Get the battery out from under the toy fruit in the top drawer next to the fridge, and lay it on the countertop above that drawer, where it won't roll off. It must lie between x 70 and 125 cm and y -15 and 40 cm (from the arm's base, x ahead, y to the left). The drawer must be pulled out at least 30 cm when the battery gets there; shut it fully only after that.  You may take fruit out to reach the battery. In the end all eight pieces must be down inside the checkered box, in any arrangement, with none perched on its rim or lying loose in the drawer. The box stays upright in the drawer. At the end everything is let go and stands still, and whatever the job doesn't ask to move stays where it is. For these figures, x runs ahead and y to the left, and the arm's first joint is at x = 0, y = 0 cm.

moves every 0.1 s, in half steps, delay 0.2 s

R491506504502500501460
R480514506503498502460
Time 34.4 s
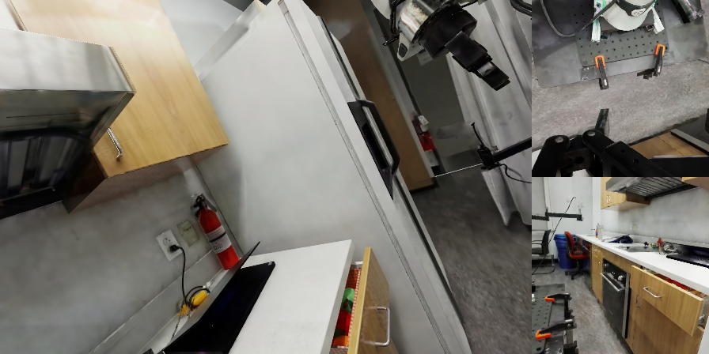C504 R607519346507594466427482434084e666455271

R451534519507496504460
R425552527510496506460
R394572536514494508460
R372586542515494509460
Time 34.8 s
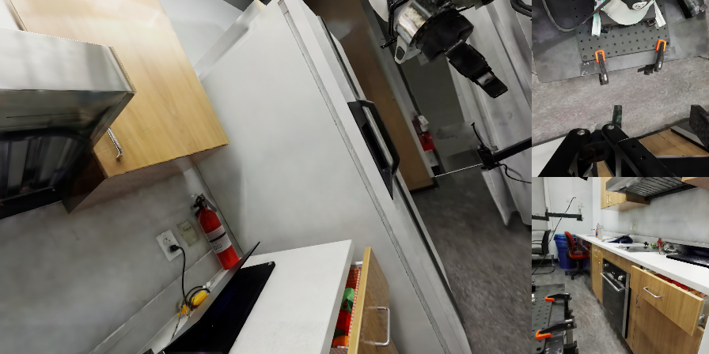C504 R602522348506595469428482432052e664455273

R360594546517494510460
R356598548517494510467
R358598549517494510477
R358596552517494510487
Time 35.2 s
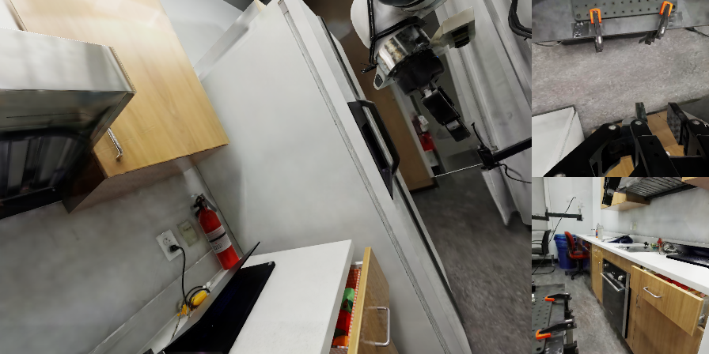C504 R583536355502598479433485427013e658452279

R358596552519494511500
R357596551519494511500
R356596553518494513500
R353594553516494512500
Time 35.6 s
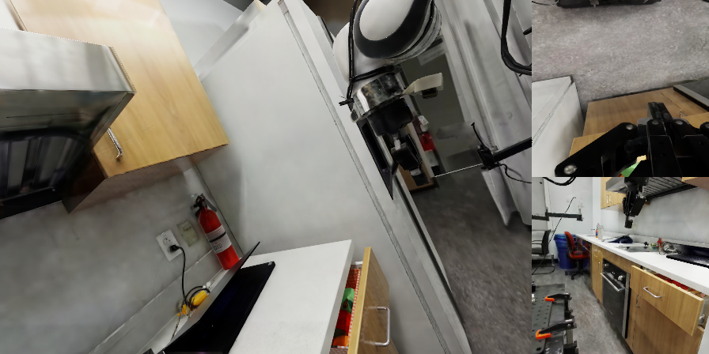C504 R562550362497599489437490423000e646450288

R353592558516494512500
R349592560517494510500
R345592563519494511500
R343594562519494511500
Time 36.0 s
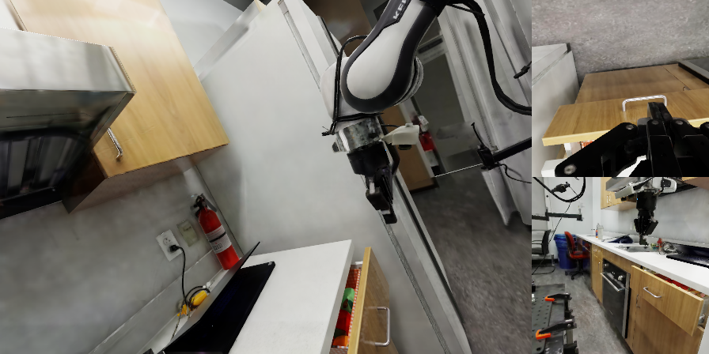C504 R540567370490599500442494419000e628452299

R354586559516494512500
R368580556515496509500
R397558547512498507500
R421540538509498505500
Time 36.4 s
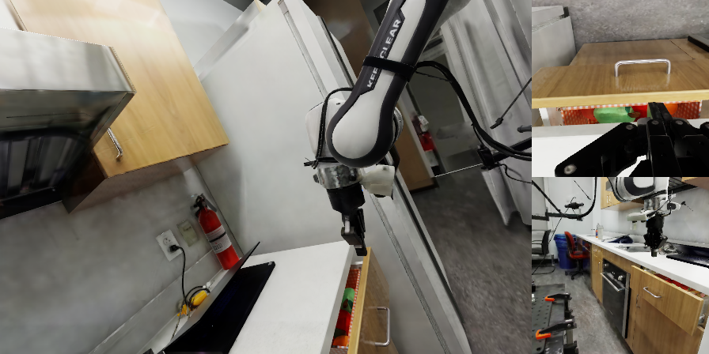C504 R523579376485599508445498416000e615457306

R450518528505500503500
R469502521
R482494515
R487490511
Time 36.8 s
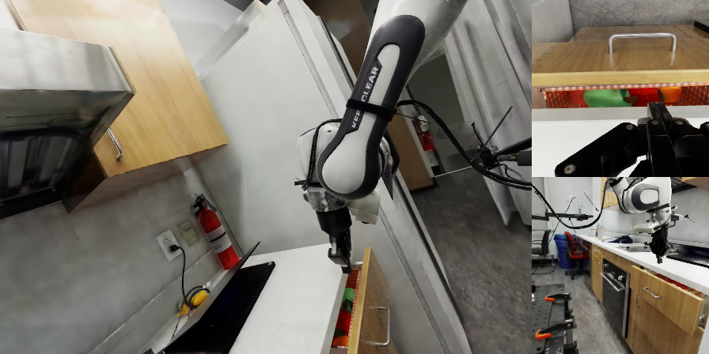C504 R515585379483598510446500416000e606461311

R489492510
R490494508
R490494508
R490494508
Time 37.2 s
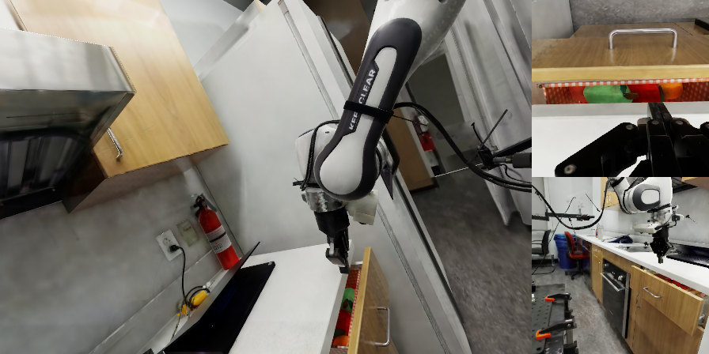C504 R514584380483598511446500416000e606462311

R490494508
R490494508
R490494508
R493496508
R495498504
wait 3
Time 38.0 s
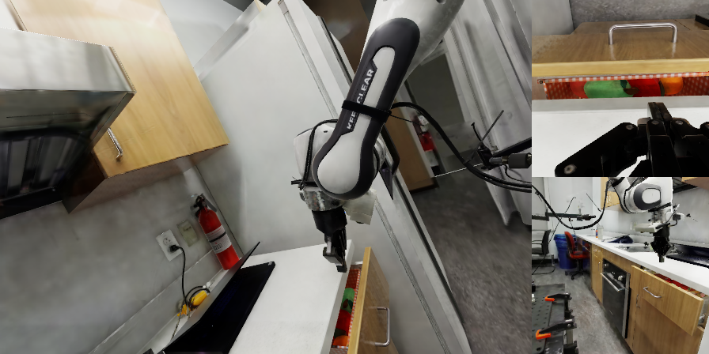C504 R513583380482598511446500416000e605462311

hold
R499512502
R498524503500498500500
R494544506500496500500
R490560508
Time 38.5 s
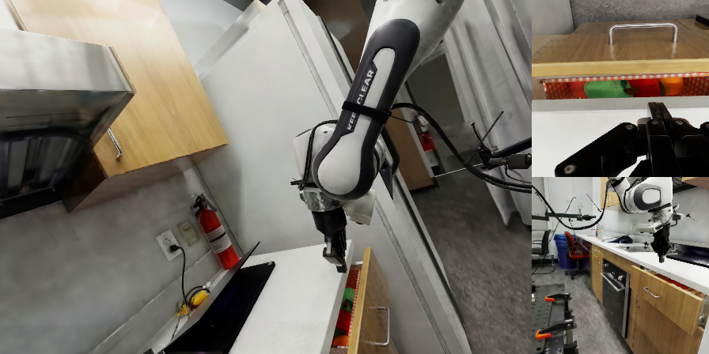C504 R513584380483598511446500416000e604463312

R488568512502494501500
R487570513501494503500
R484566514501494503500
R483560516
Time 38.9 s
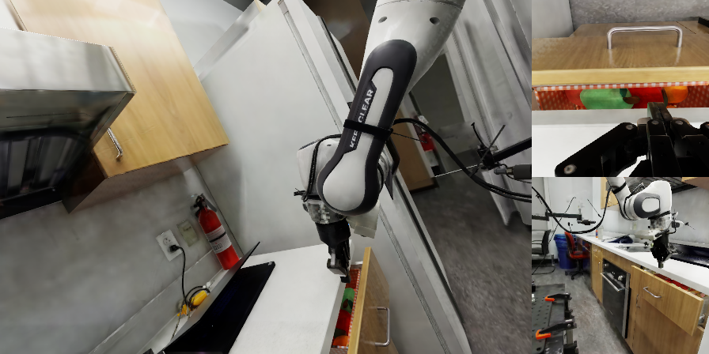C504 R512593380483598511446501416000e601466314

R487552513
R489546510
R493540508
R494534506
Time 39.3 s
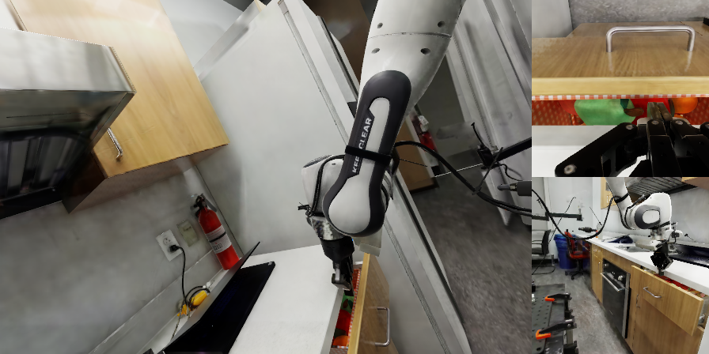C504 R511602381483598512447501415000e596470317

R504520500
R513510494
R527502486497498501500
R540498477
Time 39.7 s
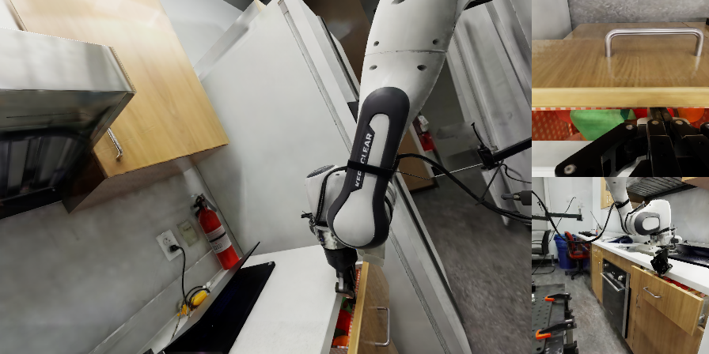C504 R511607382483598512447501415000e594472319

R556498466
R575498454495498497500
R608498434491498492500
R637498417488498488500
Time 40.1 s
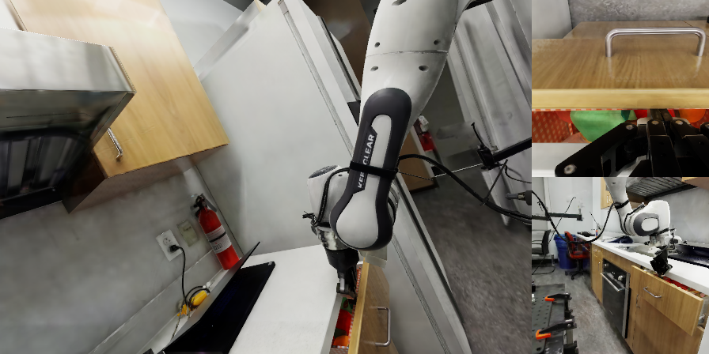C504 R512607381482598513447501415000e595471318

R662498402488498486500
R678496393488498486500
R688496387488498486500
R691496386489496484500
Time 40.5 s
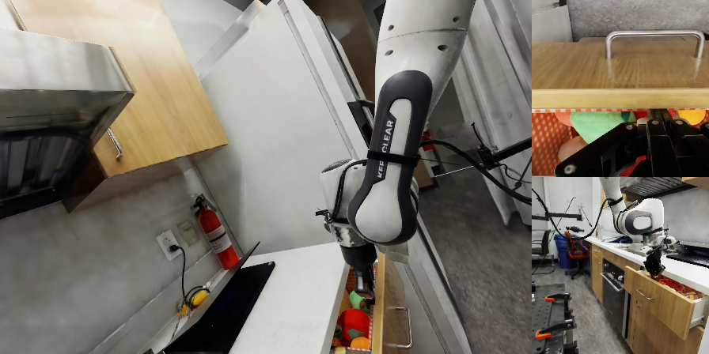C504 R525607373487599509447501415000e601466315

R691494386489496484500
R690494388490496485500
R681492395489498487500
R671492400491498488500
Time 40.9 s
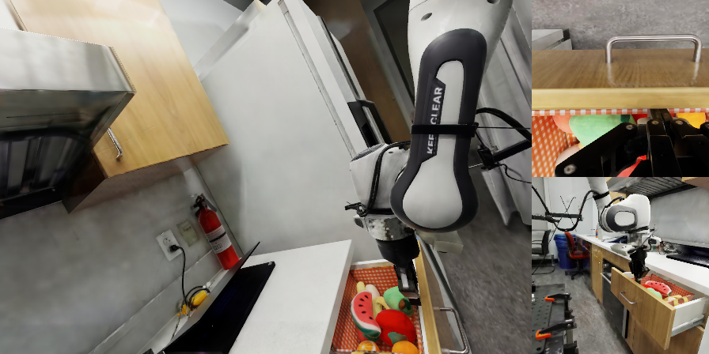C504 R545607360493600505447501415000e611459309

R641492417492498490500
R614490436495500492500
R581490455
R555490470
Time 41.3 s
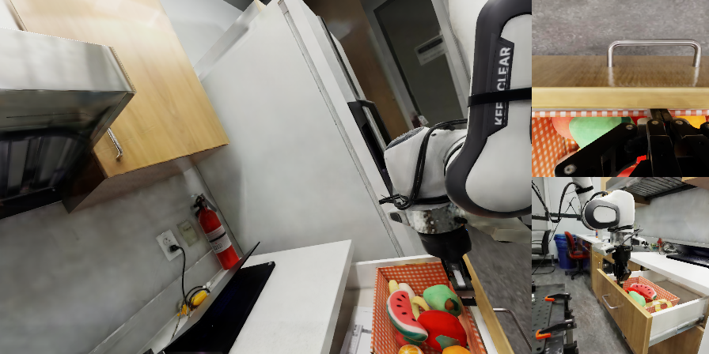C504 R564607349499600501448501414000e620454303

R536478482
R528468489
R516444496497506501540
R507422504496510500540
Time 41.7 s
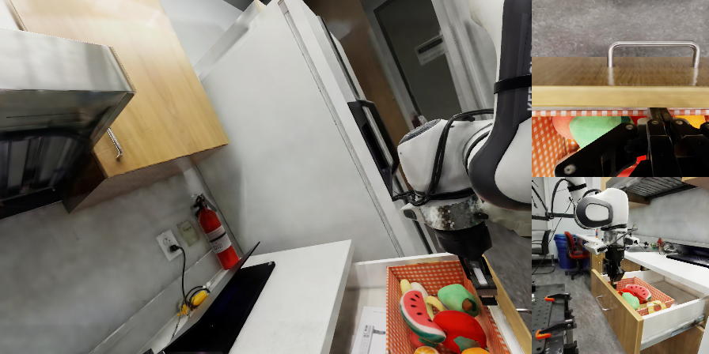C504 R566606347499600501448501414001e625452300

R493418515495538501540
R481422524491564504540
R469436528488584504540
R461448530485594505539
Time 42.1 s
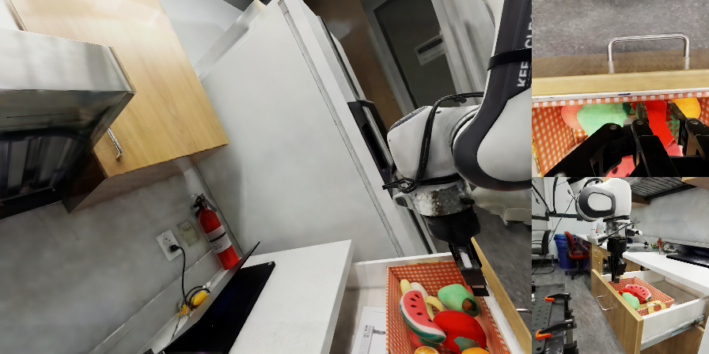C504 R563596351499600500432499426035e629451298

R454456533485598505530
R450462535484600507521
R447468538482602506512
R445470537482602506500
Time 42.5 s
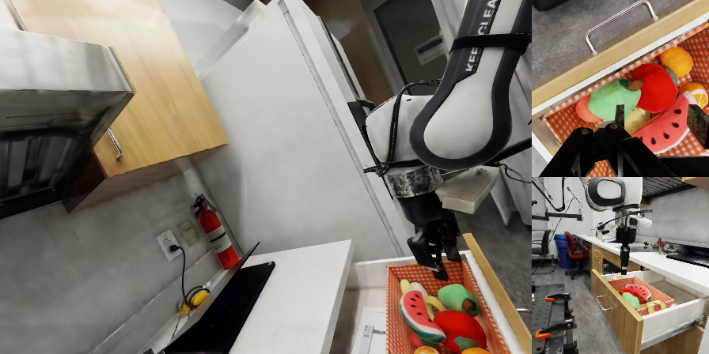C504 R556589356494600498408494461066e630451298

R444472538481602505500
R442472537481600505500
R447474533481592505500
R452476529484582504500
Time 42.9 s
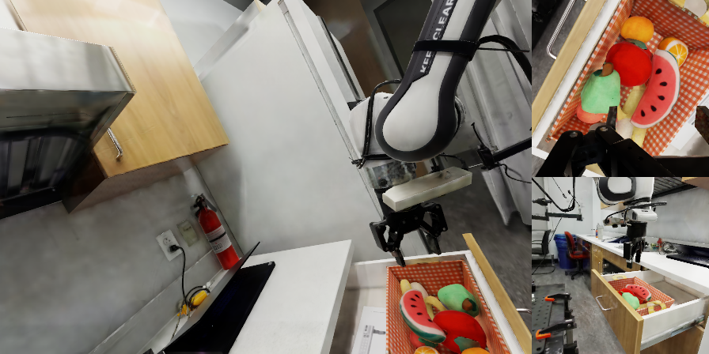C504 R548583362488599496401489512070e627452300

R465484519486562503500
R477490512487546502500
R487496502489528503500
R495498497490516501500
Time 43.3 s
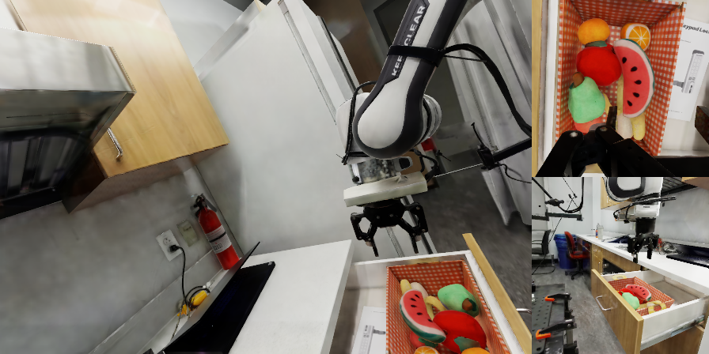C504 R541580367485599497412488546070e625453301

R500500493492508502500
R501500491493506500500
R502500492493504500500
R502500492493502500500
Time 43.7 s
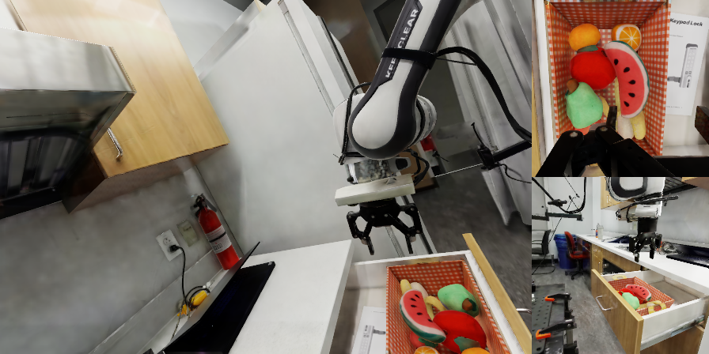C504 R540580368485599497415488551070e624453302

R502500492493502500500
R503500490495502501500
R503502490495502501500
R503502490495502501500
R503502490495502501500
R503502490495502501500
R503500490495502501500
R503500490495502501500
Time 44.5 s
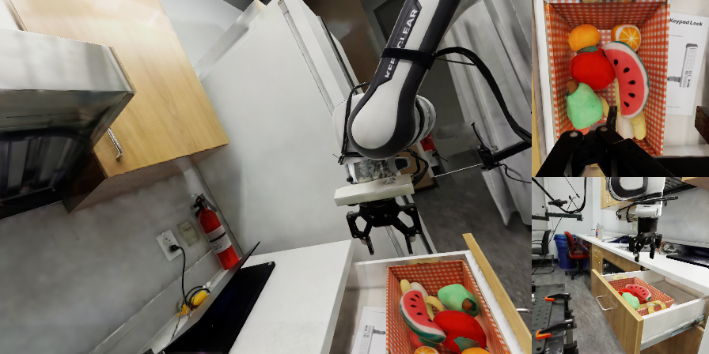C504 R540580368485599497415489551070e624453302

R504500493
R503500495
R503500495
R504512498498498499491
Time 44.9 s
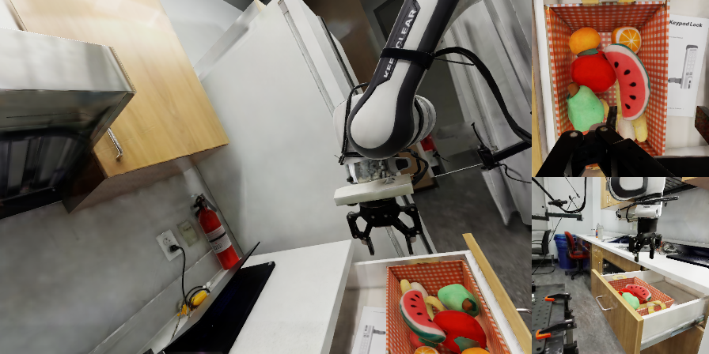C504 R540580368484599496416489553070e624453302

R505524499501498498491
R507558504510496495493
R507590511517492492500
R508622517525490489500
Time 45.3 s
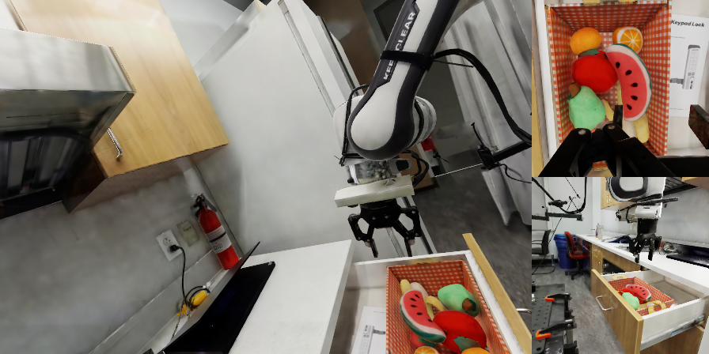C504 R541582368485599496415489552060e622454304

R507642519529490487500
R502636515522492490500
R498624511513496494500
R494598513508498498500
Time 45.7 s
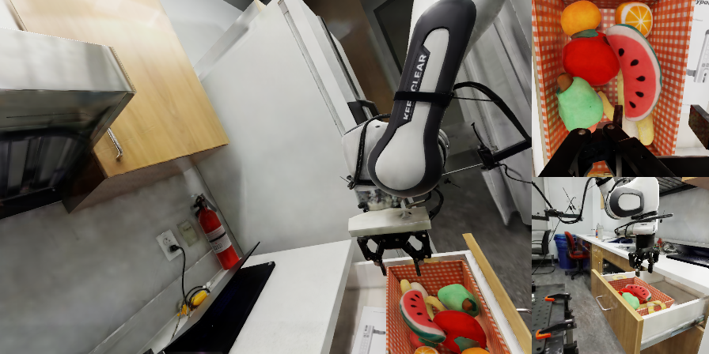C504 R542600370491599507413489547060e613458309

R494578517
R490560517
R489548514
R490540513
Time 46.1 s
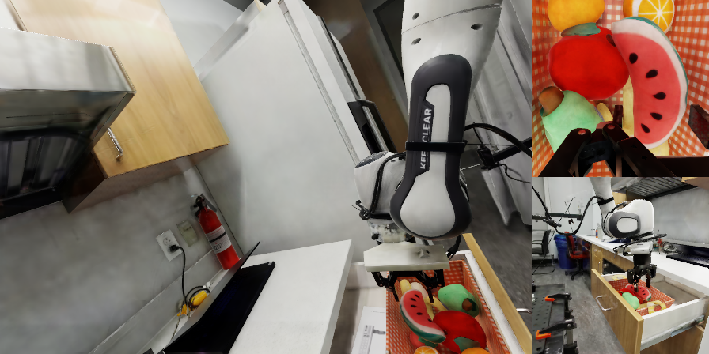C504 R542614370492599509412489547060e604464315

R490536508
R491524506
R492512505
R492504505501498503460
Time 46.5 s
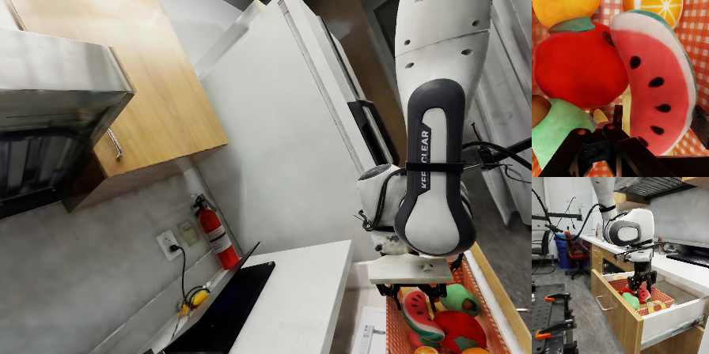C504 R542620371493599509412489547060e600468317

R492498505501500503460
R492496505501500503460
R495498504501500503460
R496498502501498503460
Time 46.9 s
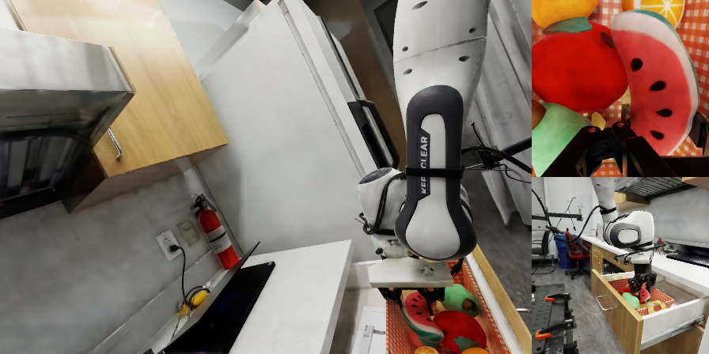C504 R541621372493599509412489547048e599469318

R498500503501498503460
hold
hold
hold
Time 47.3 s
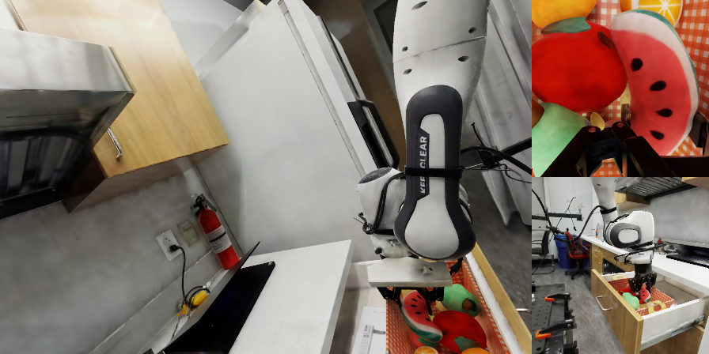C504 R541621372493599509412489547048e599469318

hold
hold
hold
hold
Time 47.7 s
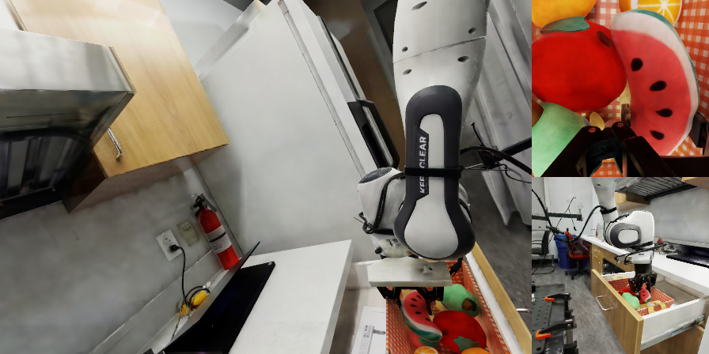C504 R541621372492599509412488547048e599469318

hold
hold
hold
R502488497
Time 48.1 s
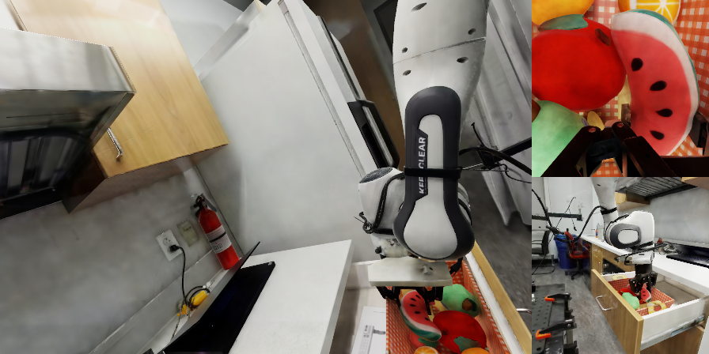C504 R541621372491599510412488546048e599468318

R505476496
R509448494
R513422489
R516404486499480502490
R521396485500458504490
R515406472499434506490
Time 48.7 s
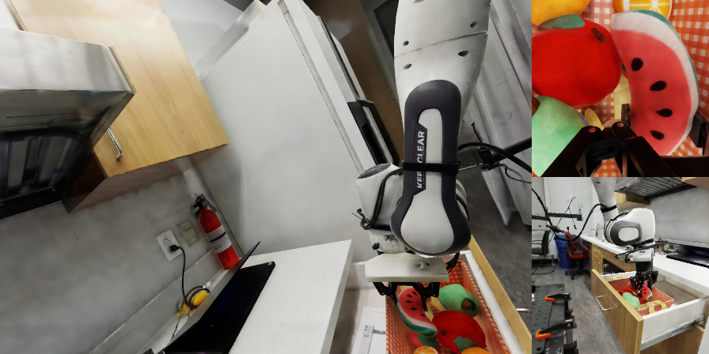C504 R539613373489599510410486541048e604465316

R507418458498418508490
R490444435497410510490
R474464419498404511490
R470484419498408511490
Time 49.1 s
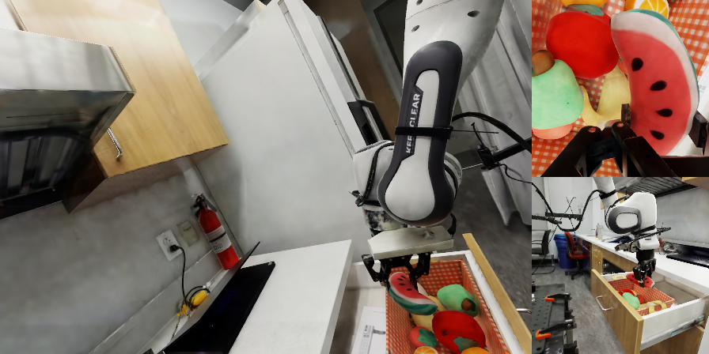C504 R537604370481598505402481509048e610461314

R471496421499412509490
R481518442499434506490
R488538458498456503490
R497562475497476501490
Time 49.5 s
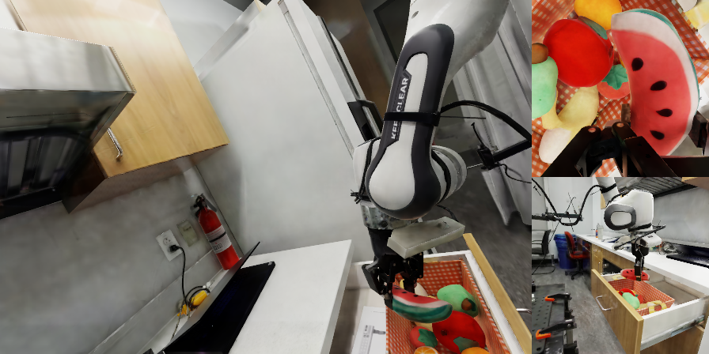C504 R531603358474597495410474464048e612460315

R501576487498488499490
R499572497
R497562501
R495548501
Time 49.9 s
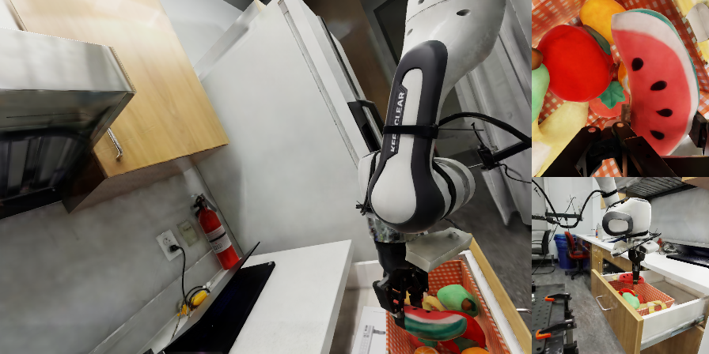C504 R531611356475597493413474457048e609463318

R493536503
R493522503
R493512503
R495504501500500500517
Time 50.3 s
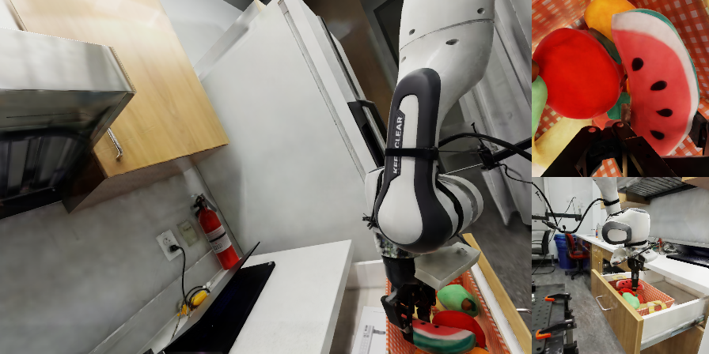C504 R531618356475597492413474457048e606467323

R496500502500500500517
R496498502500500500517
R497498501500500500511
hold
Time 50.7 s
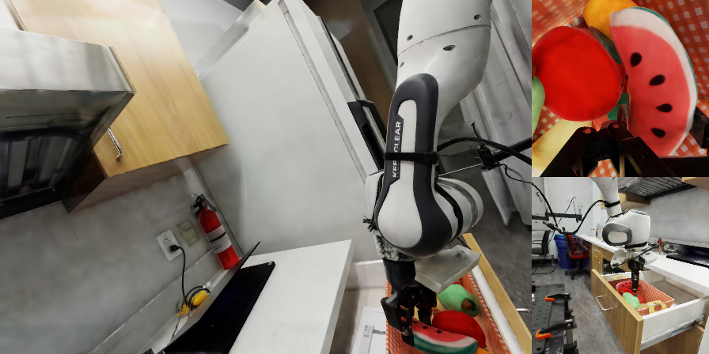C504 R531618356475597492413474457064e605467323

hold
R502488501
R505476503
R516442505500500500512
R526410507500500500512
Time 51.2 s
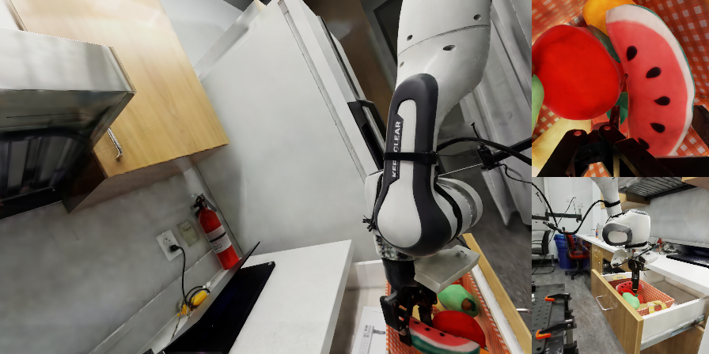C504 R531618356475597493413474457065e606467323

R546400509501504491509
R565402512503506483500
R602428520510518464500
R628456528516528447500
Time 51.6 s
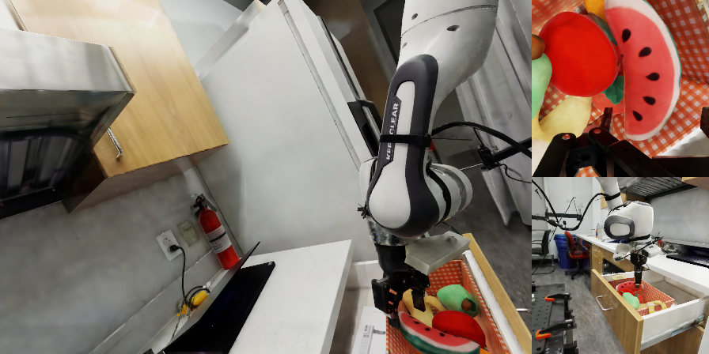C504 R532608360475597493413475458077e610463318

R642474532520534437500
R641482537521536435500
R613484529519532449500
R584484528517526461500
